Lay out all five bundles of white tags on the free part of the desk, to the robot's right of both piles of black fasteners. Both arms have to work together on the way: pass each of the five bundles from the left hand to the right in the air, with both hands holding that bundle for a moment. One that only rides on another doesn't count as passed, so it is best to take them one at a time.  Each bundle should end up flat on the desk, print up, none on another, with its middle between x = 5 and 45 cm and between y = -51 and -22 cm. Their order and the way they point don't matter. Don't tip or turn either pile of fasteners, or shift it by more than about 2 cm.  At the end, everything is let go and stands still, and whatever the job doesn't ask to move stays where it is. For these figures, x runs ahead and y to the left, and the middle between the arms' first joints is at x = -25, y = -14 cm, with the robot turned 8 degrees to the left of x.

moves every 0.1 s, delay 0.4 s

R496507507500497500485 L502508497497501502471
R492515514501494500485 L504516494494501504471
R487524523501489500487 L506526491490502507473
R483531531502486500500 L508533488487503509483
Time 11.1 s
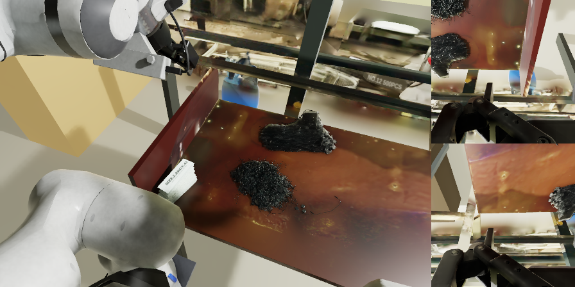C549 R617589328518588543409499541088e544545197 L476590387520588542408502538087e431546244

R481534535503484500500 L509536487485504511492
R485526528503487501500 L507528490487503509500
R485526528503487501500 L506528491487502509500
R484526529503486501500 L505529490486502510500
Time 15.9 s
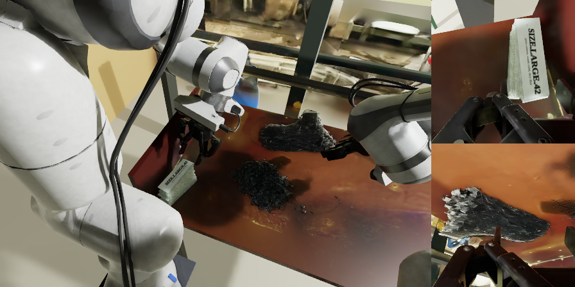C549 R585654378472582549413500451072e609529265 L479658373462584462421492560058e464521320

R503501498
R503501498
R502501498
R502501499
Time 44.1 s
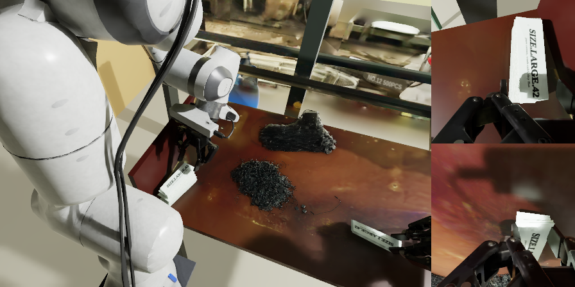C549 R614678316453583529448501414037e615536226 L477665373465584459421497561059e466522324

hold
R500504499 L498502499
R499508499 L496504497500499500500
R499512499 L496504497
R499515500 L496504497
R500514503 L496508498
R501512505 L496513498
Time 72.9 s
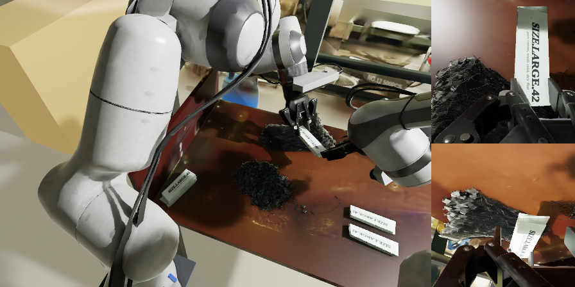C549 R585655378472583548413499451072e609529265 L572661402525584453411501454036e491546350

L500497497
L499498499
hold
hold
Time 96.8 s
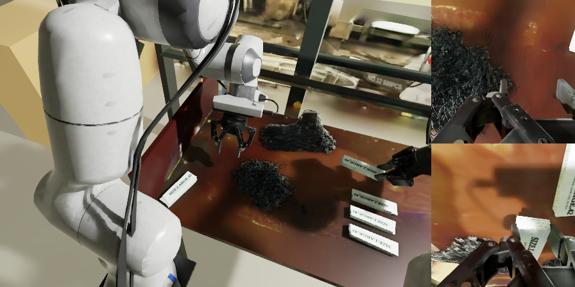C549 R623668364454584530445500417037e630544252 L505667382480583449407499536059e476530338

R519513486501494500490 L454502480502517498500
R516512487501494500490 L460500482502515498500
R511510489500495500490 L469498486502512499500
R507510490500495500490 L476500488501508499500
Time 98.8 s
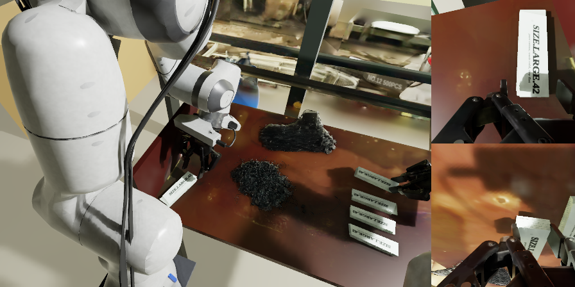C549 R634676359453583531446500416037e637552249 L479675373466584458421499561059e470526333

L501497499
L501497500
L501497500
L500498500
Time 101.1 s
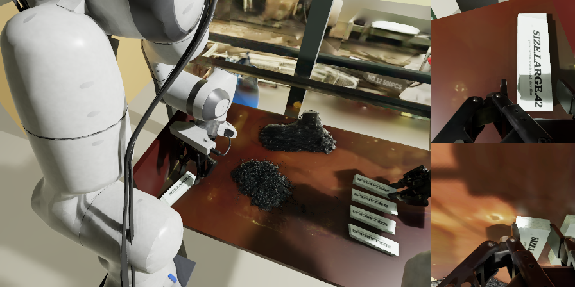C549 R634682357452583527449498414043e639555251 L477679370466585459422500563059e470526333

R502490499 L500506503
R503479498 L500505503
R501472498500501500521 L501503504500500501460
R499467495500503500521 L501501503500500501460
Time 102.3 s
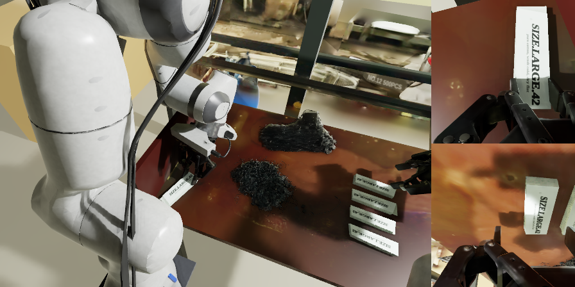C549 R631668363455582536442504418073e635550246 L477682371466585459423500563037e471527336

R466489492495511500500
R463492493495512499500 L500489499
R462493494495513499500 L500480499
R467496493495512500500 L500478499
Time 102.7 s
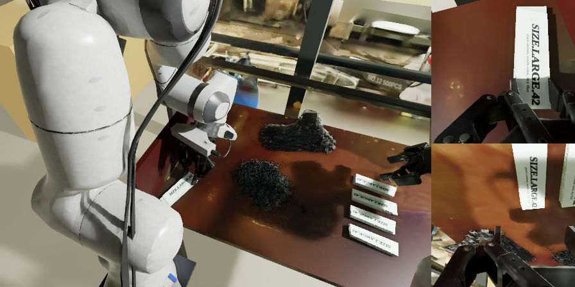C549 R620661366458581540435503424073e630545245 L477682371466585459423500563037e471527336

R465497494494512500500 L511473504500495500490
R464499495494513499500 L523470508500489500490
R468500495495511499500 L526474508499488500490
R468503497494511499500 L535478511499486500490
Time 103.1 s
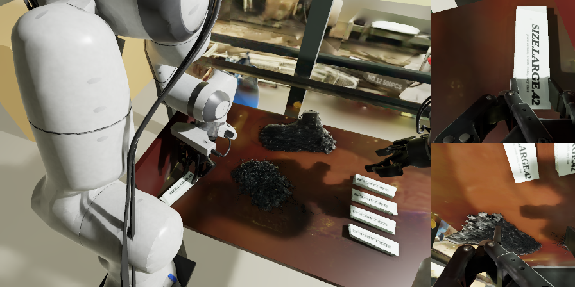C549 R609656369461581544428503430073e626540246 L477680371466585459423500563037e470527334

R469505498494511499500 L541482512498485500490
R468506501494512499500 L546485513498483500490
R476507498495509499500 L537490510498487501490
R478510500495509498500 L538494511497486501490
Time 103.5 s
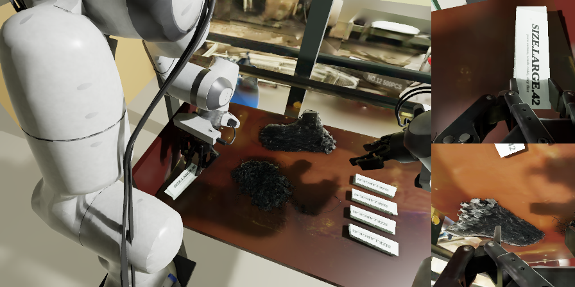C549 R600653372464581547422503437073e621536250 L482673375470585457417499556037e470525332

R479511503495510498500 L541496512497485501490
R476512508495512499500 L547496515496483500490
R482513503495510499500 L538498512496487500490
R491512498495507498500 L539498513496486500490
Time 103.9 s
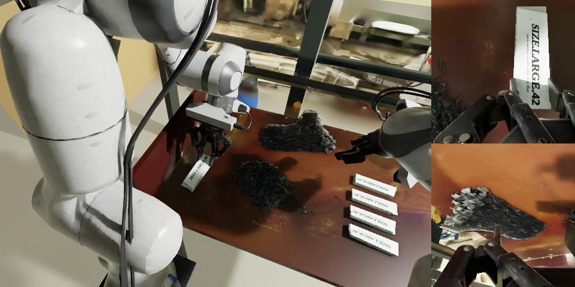C549 R592652376467581549418502443073e617533256 L492668379476586455410499544037e471526333

R501510493495505498500 L542498514497485501490
R507509491495505498500 L548497516497483500490
R507509491496504499500 L539498512497487500490
R506508492496504499500 L540498512497486500490
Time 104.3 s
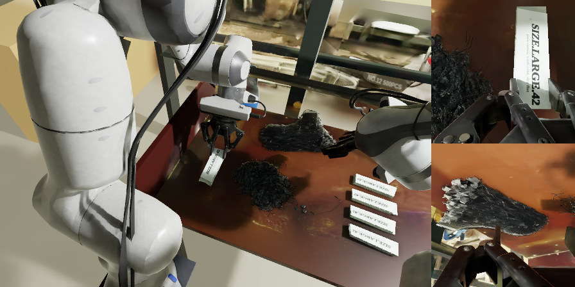C549 R584653380470581551415501448073e614532262 L503666384483586452405499531037e473528336

R503507492497503499500 L542498513496485500490
R500506493497501499500 L548497516496483500490
R498505495 L539499512496487500490
R497503497 L541499513497487500490
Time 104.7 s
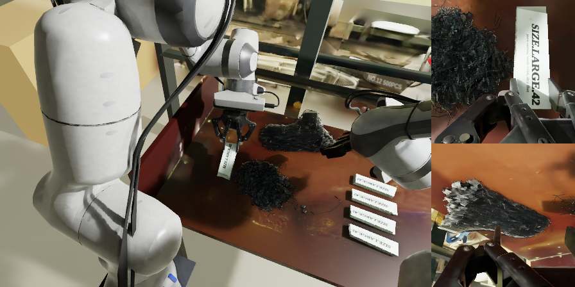C549 R586653379472582550413501450073e612531264 L513665388490586450402499518037e476531340

R498501498 L544499514497485500490
L549498516497483500490
L539499512496487500490
L541499512496486500490
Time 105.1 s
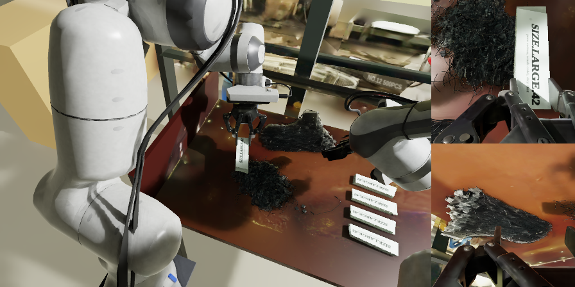C549 R586655378474583549413501451073e610530265 L524663393497586449400500505037e479534343

L544500514496485500490
L549499516497483500490
L540500512497487500490
L542500512497487500490
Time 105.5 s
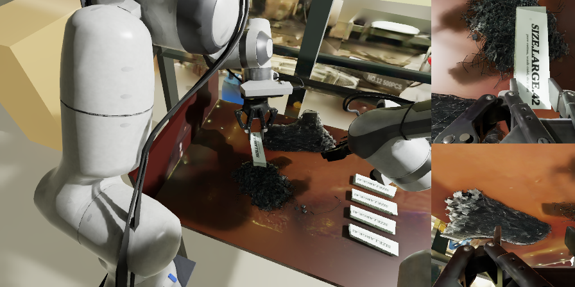C549 R586655378474584548413501451073e610529265 L535662397504586449400500491037e481537346

L545500513497485499490
L551500516497483499490
L541501513497486499490
L543503511498486499490
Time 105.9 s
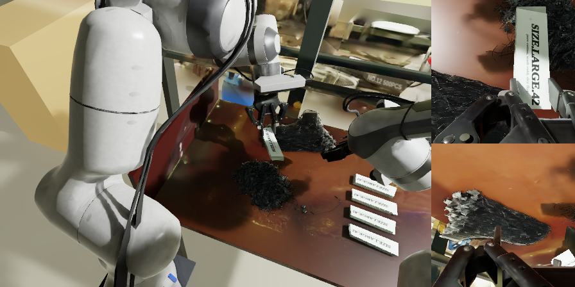C549 R586655378474584548413501451073e610529265 L545661401511586450403499478037e484540348

L544503509498485499490
L545503508499485499490
L543504508499486499490
L532505506499490499490
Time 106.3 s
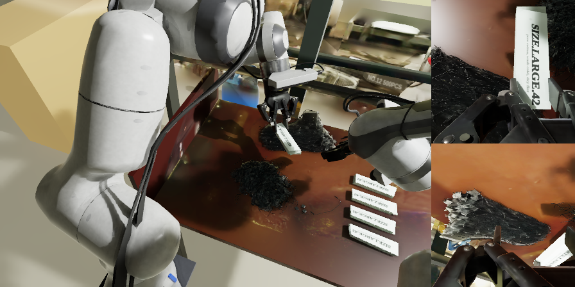C549 R586655377474584548413501451073e610529265 L556659405518585451406499465037e487543350

L525506500499493499490
L520506496500495499490
L518505493500496499490
L516505491500497499490
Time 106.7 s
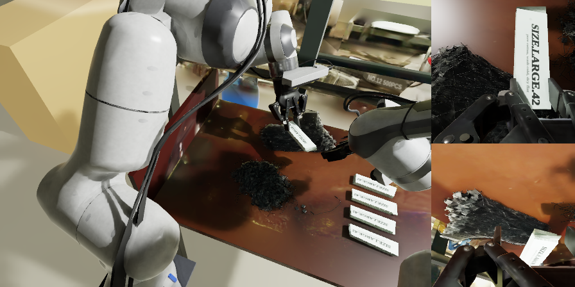C549 R586655378474584548413501451073e610529264 L566659406523585453411499454037e489545351

L514505490500497499490
L512505490500497499490
L511505490499496499490
L510504489499496499490
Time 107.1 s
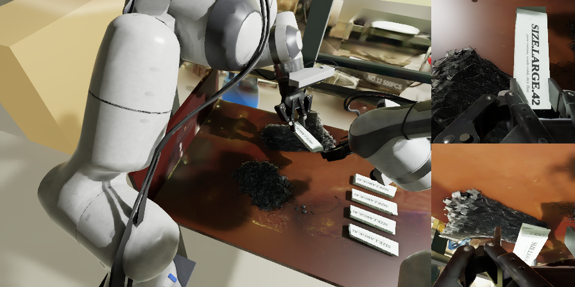C549 R585655378473583548413500451073e610529264 L569659404524585453412499453037e490545351

L509503491500496499490
L507503494500497499490
L506502495500497499490
L505501496500497499490
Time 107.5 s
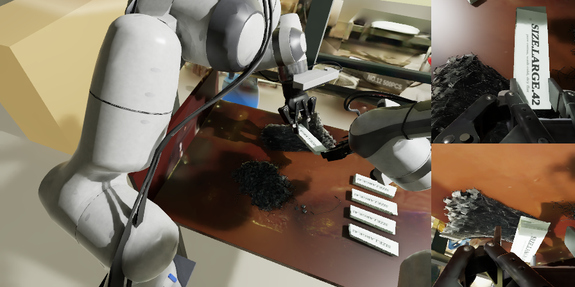C549 R586655378473583548413500451073e610530264 L571659402524585453412498453037e491545350

L505501496500497499490
L505501496500497499490
L504501496
L502500497
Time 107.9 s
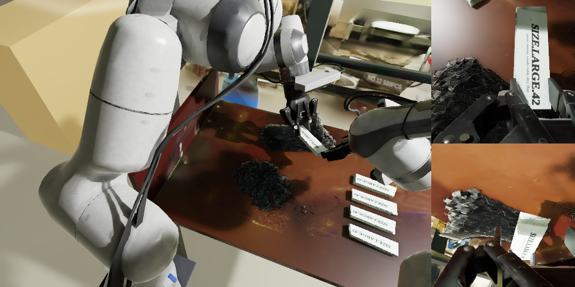C549 R586655378473583548413500451073e610530264 L572660401524585453412498453037e491545350

L500499498
L499498499
L499498500
hold
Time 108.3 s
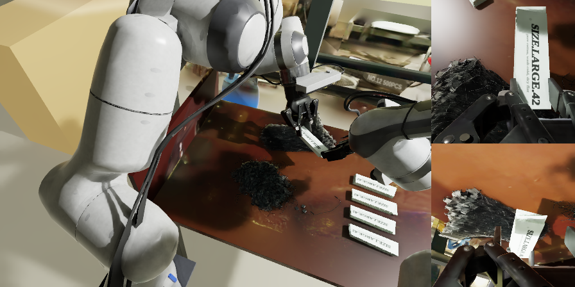C549 R585655378473583548413500451073e610530264 L573661400525585453413499451037e491545350

hold
hold
hold
hold
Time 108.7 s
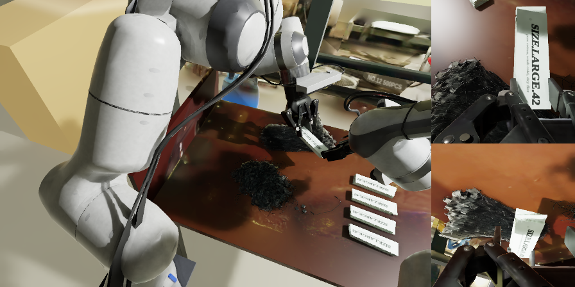C549 R585655378473583548413500451073e610530264 L573660400526585453413499451037e491545349

R497507505500501500500
R494513511500502500500
R492514513
R491511514501503500500
R493508513502503500500
R495506512502504500500
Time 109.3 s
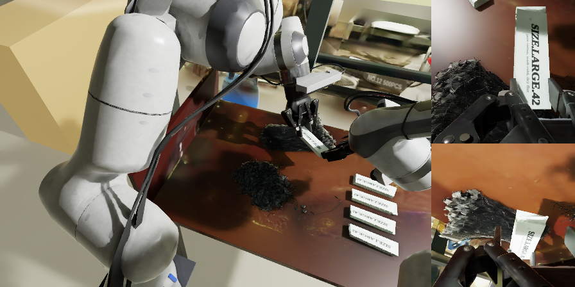C549 R586656378473584548413500451073e611530266 L573660400526585453413499451037e491545349

R497504510502505500500
R497501509502504501500
R498499507502504501500
R499498507502504501500
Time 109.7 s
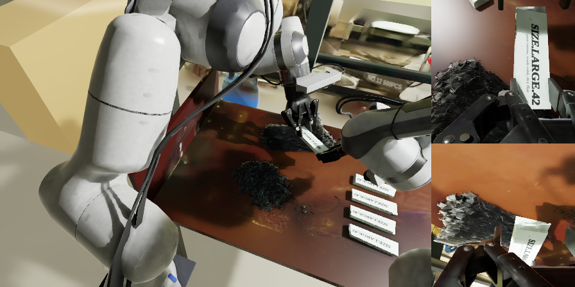C549 R584660380473584547413500450073e611531271 L573660400526585453413499451037e491545349

R500498506502504500460
R500498506502504500460
R499498505501503500460
R498499503500502500460
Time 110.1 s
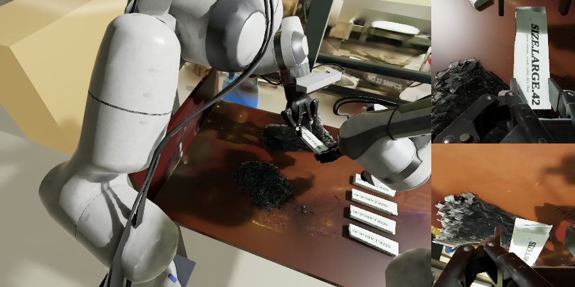C549 R583661381473584547413500451073e612532273 L573660400526585453413499451037e491545349

R499499502500501500460
R501500501500501500460
R502500500500501500463
R502500500500501500463
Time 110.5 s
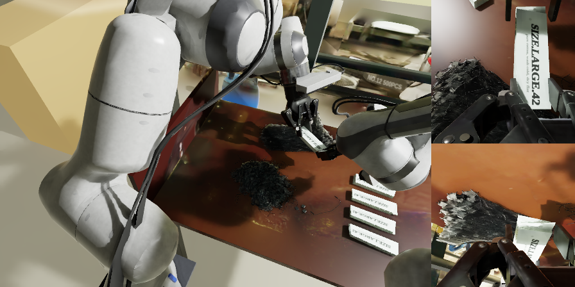C549 R583660382474583549412500453042e612532273 L573660400526585453413499451037e491545349

R502500500500501500463
hold
hold
hold
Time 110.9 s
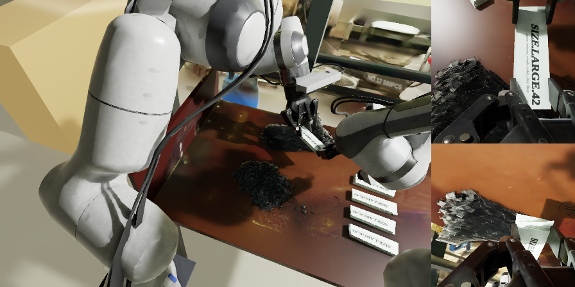C549 R583660382474583549412500453037e611532274 L573660400526585453413499451037e491545349

L501500500500500500522
L501500500500500500522
L500500500500500500522
L500500500500500500516
R502501492 L498492503500500500507
R504501485 L497483506
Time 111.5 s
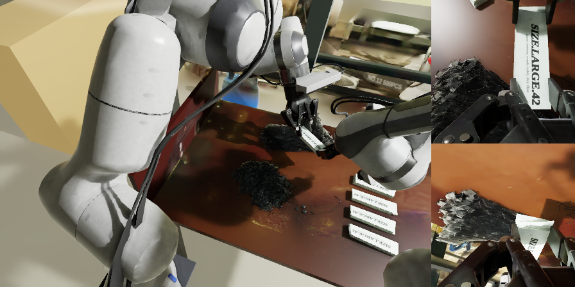C549 R583660382474583549411500454037e611532274 L573660400526585453413499451043e491545349

R518503479500492499490 L495477509
R529504475500485499490 L492473511
R526504478500484500490 L490477508
R529503483500481501490 L488477507
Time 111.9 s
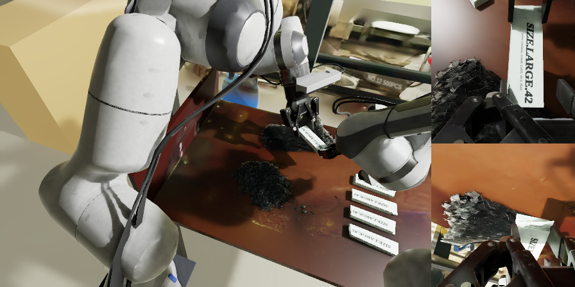C549 R585661382475583550410500456037e612533272 L573659401526585454413500451059e491544349

R530502490501478502490 L488477506
R530501494502477502490 L488477506
R536503496502476502490 L487475507
R539505496502475502490 L486474508
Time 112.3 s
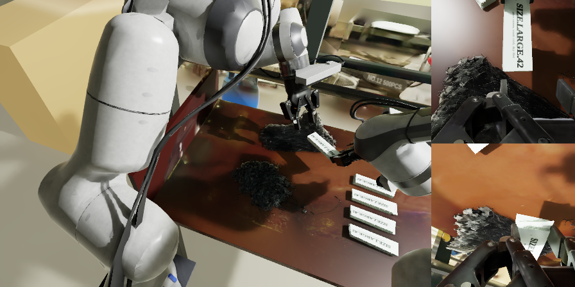C549 R595663376473584546414501448037e616534266 L573654404527584454413501450059e490544349

R537505497502476502490 L486475508
R539506498502476502490 L486475508
R540507498501476502490 L486475508
R538507498501477502490 L487477508
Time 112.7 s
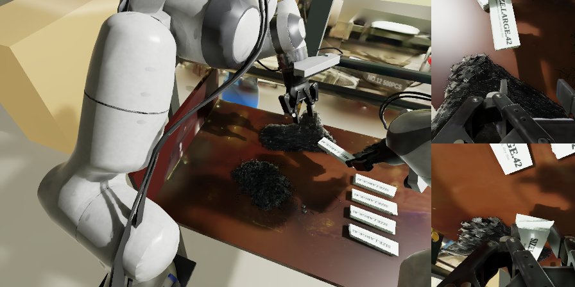C549 R606664374465585540426501433037e623538260 L571649407528584454413502450059e489543349

R540509499501482502490e529533494 L487476508
R541511501501488502490e527533496 L486475508
R539512501501491501490 L487476508
R539515499501493501490 L486476508
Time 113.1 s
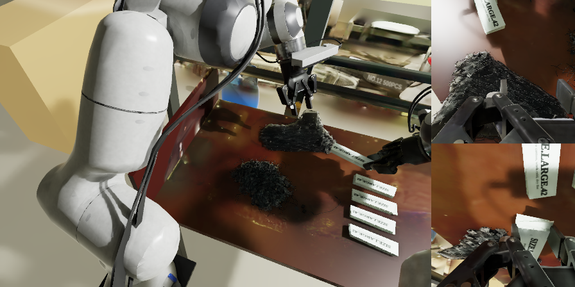C549 R619666373457584533440500420037e630544258 L570644410528584454413502450059e488543350

R540518497500494500490 L486475509
R538518497500494500490 L487476508
R526521497500494500490 L489482505
R514523499500494500490 L491488501
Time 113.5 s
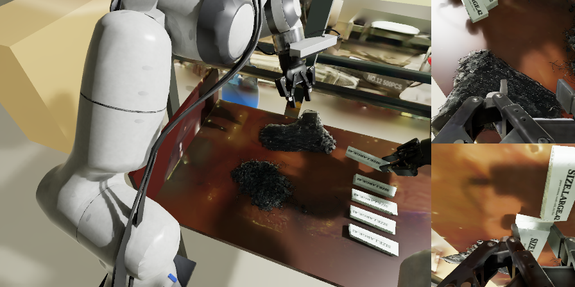C549 R632669373454583531444500417037e636551257 L568638414528584454413502450059e487543350

R505518499500494500490 L492492499
R501511499500494499490 L492494497
R501505499500494499490 L492494498
R503501498500495498490 L493494498
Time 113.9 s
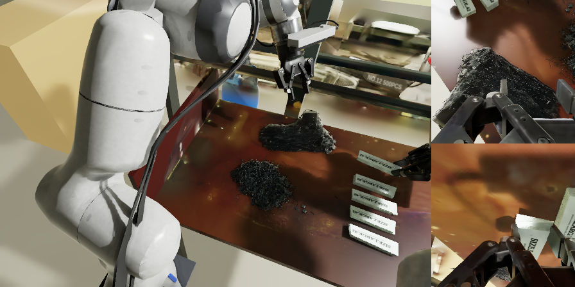C549 R641675372454583531444500417037e639557258 L566634416528584454413502450059e486543350

R504501497500495498490 L494494498
R505501497500495498490 L496495499
R504505496500495498490 L497497499
R504508497500495498490
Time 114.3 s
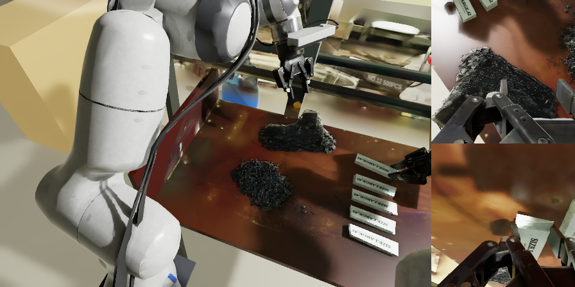C549 R640678373452582531445499416037e641560258 L566634416527584453413500451059e486542350

R503510497500495498490
R504511498500495498490
R504509499500495498490 L500502499
R505508499501496497490 L500502499
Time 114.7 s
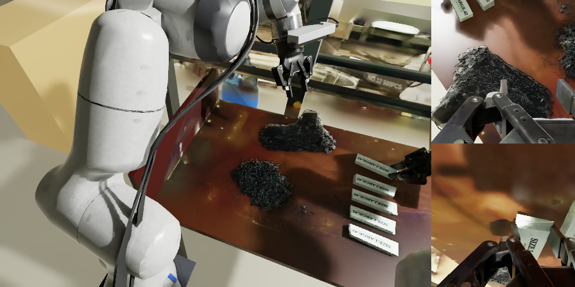C549 R640679372452582531445499416037e641560259 L565632416526585454413499451059e485542350

R505505499501496497490e505508497 L500502499
R505504499501496497490 L500502499
R505504499501496497514
R504504499501497498514
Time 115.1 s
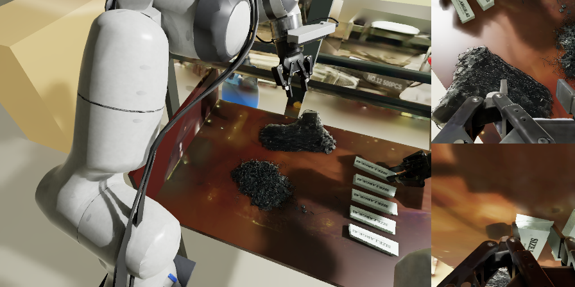C549 R640681372451582530445498416037e642561259 L565632416526585454413499451059e485542350

R504504499501497498514
R504503499501497498509
R504501499
R503499499
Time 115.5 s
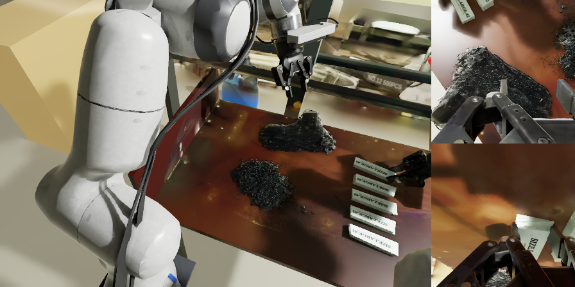C549 R640681372452583529447499415043e642562259 L564632416525585453413499451059e485542350

R503487497
R503477496
R503464492
R501456487
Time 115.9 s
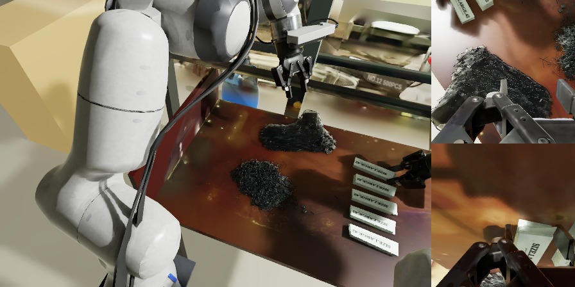C549 R641683372453583529448501414052e643563259 L564633415525585453413499451059e485542350

R500454482497499500500
R497464482496499500500
R492470480495499500500
R489475481495499501500
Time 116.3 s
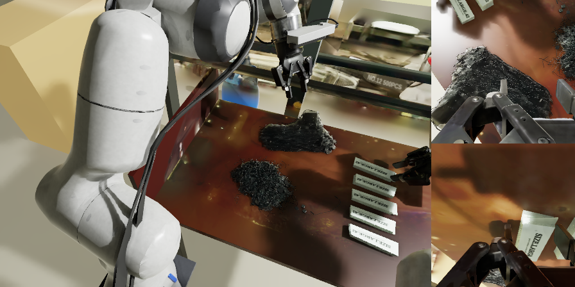C549 R643676373453582532448503415052e642562256 L564633415525585453413499451059e485542350

R487476481496500501500e485476489
R488478482496500501500e485478489
R488481482496500501500
R488485483496499501500
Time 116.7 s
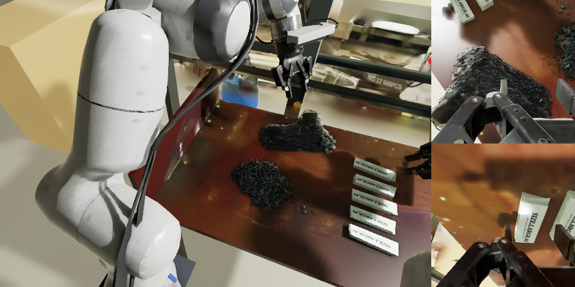C549 R645667371453583531449504414052e640558251 L564633415525585453413499451059e485542350

R488487484496499501500
R488488485496499501500
R488488485496499501500
R488488486496500501500
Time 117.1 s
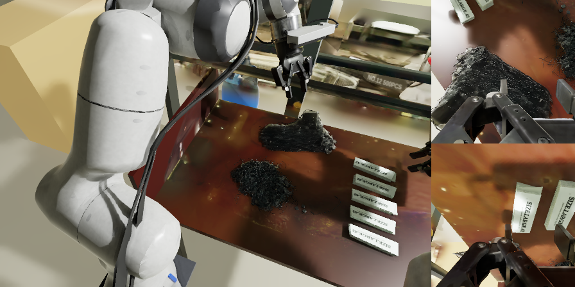C549 R645661369453583532448504415052e639556248 L564633416525585453413499451059e485542350

R487491487496500501500
R487494488496500501500
R486496488496499501500
R486496489496499502500
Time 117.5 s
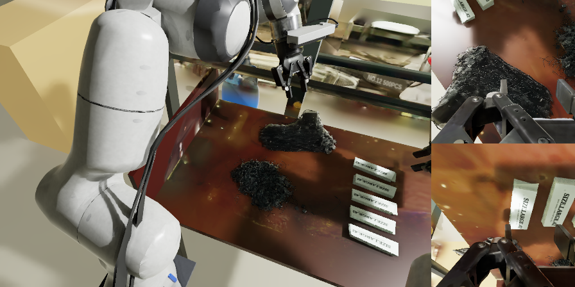C549 R646659368454583532448504414052e638555247 L564633416526585453413499451059e485542350

R487496489496499502500
R488496490496499502500
R490497491497500500500
R494497493
